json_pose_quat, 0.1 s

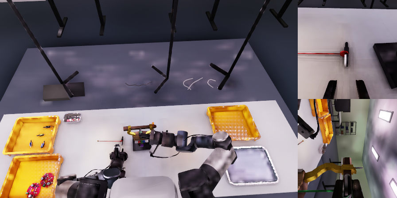R 341 6 289, 22 98 0, 1 0 100, 8. L 342 174 45, 86 -8 -50, -7 -100 3, 23. Camera -98 -22 1317, 57 -2 -82, -5 -100 -1
{"right": {"position": [0.341, 0.006, 0.289], "rotation": [0.074, 0.083, 0.703, 0.702], "gripper": 0.008}, "left": {"position": [0.342, 0.174, 0.045], "rotation": [0.032, 0.866, -0.022, 0.499], "gripper": 0.023}}

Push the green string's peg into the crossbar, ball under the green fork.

{"right": {"position": [0.344, 0.006, 0.289], "rotation": [0.073, 0.082, 0.703, 0.703], "gripper": 0.000}, "left": {"gripper": 0.022}}
